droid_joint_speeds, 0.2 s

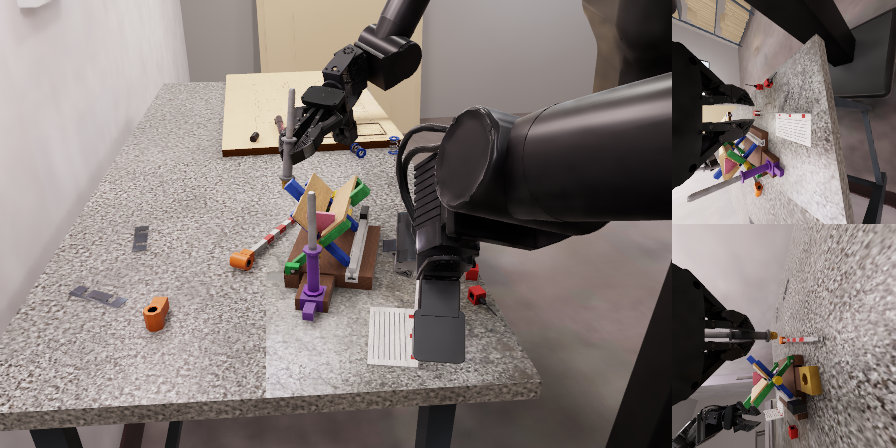R joints -97 -45 154 -83 98 44 -23, 489 -132 136, 30 87 -38, -95 32 -2, 17. L joints -26 88 -64 -135 -146 -14 26, 240 144 102, 6 -71 -71, 100 9 0, 25. Camera 242 755 499, 16 -86 -48, -98 -18 0

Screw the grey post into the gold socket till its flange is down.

[-0.02, 0.04, 0.11, 0.06, 0.22, 0.02, -0.24, 1.00, 0.00, 0.00, 0.00, 0.00, 0.00, 0.00, 0.00, 0.75]
